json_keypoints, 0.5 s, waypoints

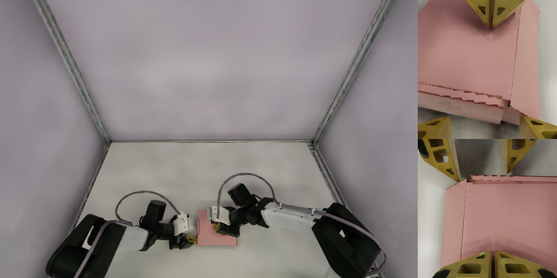R 249 2 53, 1 66 -75, 100 0 1, 0. L 239 92 30, 15 -84 -52, -99 -17 0, 45. Camera -73 42 861, 70 -2 -71, -1 -100 1
{"right": {"points": [248.4, -76.9, 143.8, 239.0, 2.0, 53.3, 259.0, 2.0, 53.5]}, "left": {"points": [221.4, 192.9, 93.2, 206.9, 86.7, 30.2, 271.1, 97.8, 30.4]}}

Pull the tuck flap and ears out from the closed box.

{"right": {"points": [242.4, -83.6, 126.6, 228.9, -12.8, 30.1, 248.9, -13.1, 29.2]}, "left": {"points": [216.9, 193.4, 97.3, 199.0, 86.5, 36.3, 263.5, 96.3, 35.2]}}
